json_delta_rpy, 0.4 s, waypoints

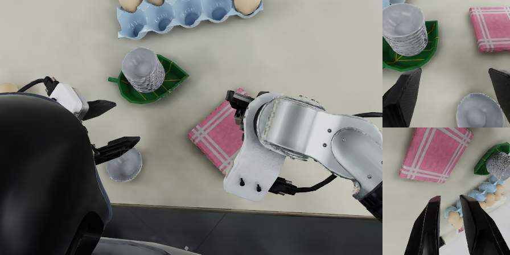R 250 -85 107, 41 42 -81, 14 85 51, 19. L 255 109 66, 55 -64 -53, -74 -67 5, 68. Camera -17 -195 727, 36 27 -89, 12 -96 -24

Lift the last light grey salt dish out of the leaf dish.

{"right": {"position": {"x": -0.1, "y": 0.2, "z": 0.1}, "grip": 0.25}, "left": {"position": {"x": -45.5, "y": 5.0, "z": -27.1}, "rotation": {"roll": -0.1, "pitch": -2.7, "yaw": -2.9}}}
